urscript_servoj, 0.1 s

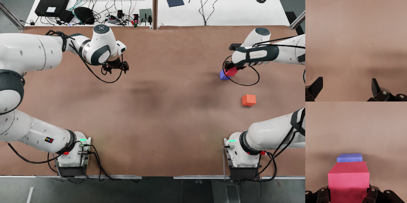R joints -2 6 4 -141 -2 147 6, 481 -515 101, 0 -2 -100, -4 -100 2, 57. L joints -21 2 -13 -134 1 136 -36, 422 253 165, -1 0 -100, 2 -100 0, 90. Camera -110 24 1019, 36 1 -93, 0 -100 0
servoj([-0.0394, 0.0983, 0.0640, -2.4574, -0.0381, 2.5570, 0.1017]) # right
rq_move(94) # right
servoj([-0.3671, 0.0341, -0.2265, -2.3398, 0.0199, 2.3657, -0.6231]) # left
rq_move(0) # left

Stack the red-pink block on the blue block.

servoj([-0.0404, 0.1319, 0.0668, -2.4205, -0.0127, 2.5461, 0.0698]) # right
rq_move(206) # right
